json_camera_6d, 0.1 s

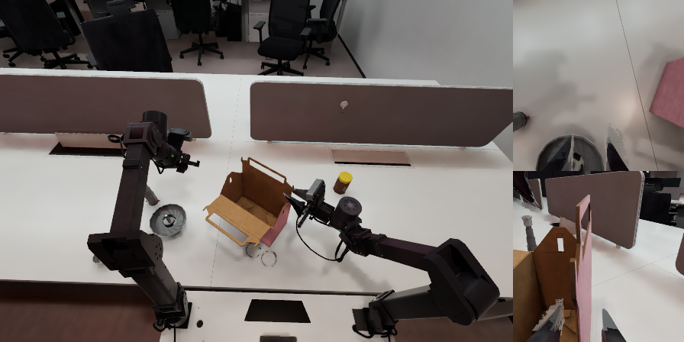R 113 76 747, -81 -44 37, 58 -63 52, 27. L -245 -13 743, 10 27 96, 96 23 -16, 24. Camera 817, 2 -64 -77
{"right": {"position": [0.113, 0.076, 0.747], "rotation": [-0.003, -0.641, -0.767, 0.581, -0.626, 0.521], "gripper": 0.027}, "left": {"position": [-0.245, -0.013, 0.743], "rotation": [0.262, -0.936, 0.234, 0.960, 0.228, -0.165], "gripper": 0.024}}

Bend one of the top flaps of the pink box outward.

{"right": {"position": [0.111, 0.072, 0.746], "rotation": [0.001, -0.631, -0.776, 0.588, -0.627, 0.510], "gripper": 0.024}, "left": {"position": [-0.245, -0.014, 0.742], "rotation": [0.261, -0.936, 0.235, 0.960, 0.227, -0.164], "gripper": 0.024}}
